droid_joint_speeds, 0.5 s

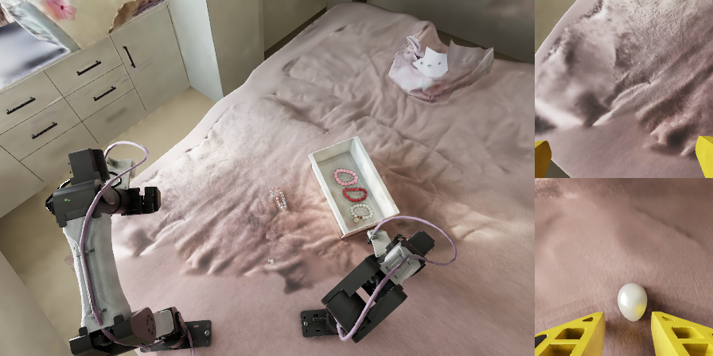R joints -57 75 35 -42 -14 -64, 148 -386 23, 28 1 -96, 13 -99 2, 30. L joints 14 78 101 -84 6 12, 280 281 306, 48 1 -88, 1 -100 -1, 94. Camera -117 -39 979, 54 -3 -84, -8 -100 -2

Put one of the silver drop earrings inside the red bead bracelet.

[0.01, 0.00, 0.00, 0.01, 0.01, 0.00, 0.67, 0.00, 0.00, 0.00, 0.00, 0.00, 0.00, 0.00]
